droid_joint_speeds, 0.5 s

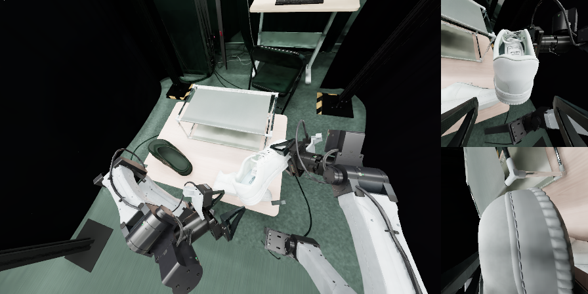R joints 5 72 66 -49 -44 51, 288 -84 250, 35 74 -58, -33 -48 -81, 66. L joints -113 42 54 -63 -65 -88, 84 38 291, 73 -59 -33, -33 -73 59, 97. Camera 59 3 717, 40 23 -89, 27 -95 -13

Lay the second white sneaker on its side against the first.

[0.00, 0.00, 0.00, 0.00, 0.00, 0.00, 0.74, 0.00, 0.00, 0.00, -0.01, 0.01, 0.00, 0.00]
